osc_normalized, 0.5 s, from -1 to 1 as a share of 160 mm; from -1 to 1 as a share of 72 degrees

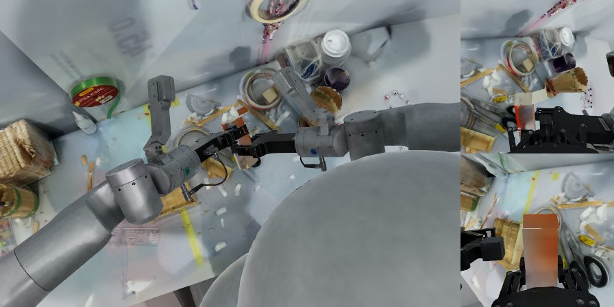R 309 -27 109, 39 70 -60, 34 -72 -61, 38. L 327 -8 173, 34 -72 -61, -25 -69 67, 0. Camera 118 71 905, 22 -8 -97, -33 -94 0

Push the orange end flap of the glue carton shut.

[-0.001, 0.002, 0.002, 0.002, 0.000, 0.001, 1.00, 0.078, -0.136, -0.064, -0.001, 0.000, 0.001, 1.00]
